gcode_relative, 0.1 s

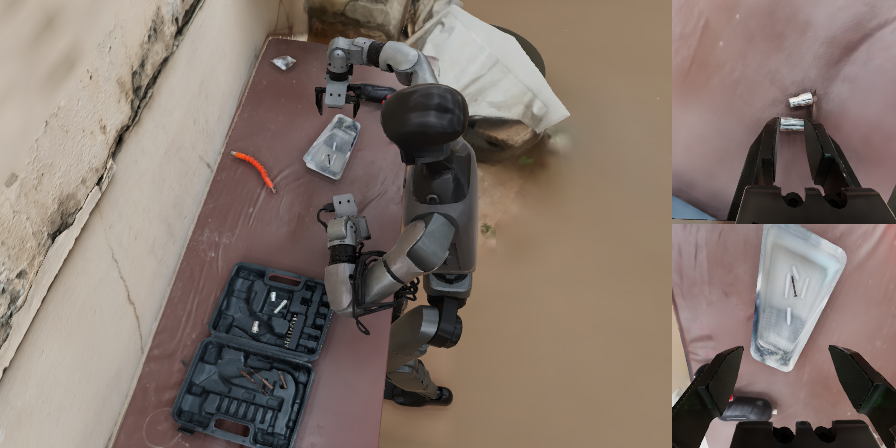R 256 -341 124, -2 17 -99, 100 5 -1, 81. L 178 -27 25, 19 -45 -87, -92 -39 0, 22. Camera 73 674 1119, 10 -55 -83, -98 -19 1

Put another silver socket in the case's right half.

T1 G91 G1 X0.0 Y0.0 Z0.0 A0.0 B0.0 C0.0 S81.5
T2 G91 G1 X-2.2 Y7.2 Z9.9 A0.0 B0.0 C0.0 S0.0
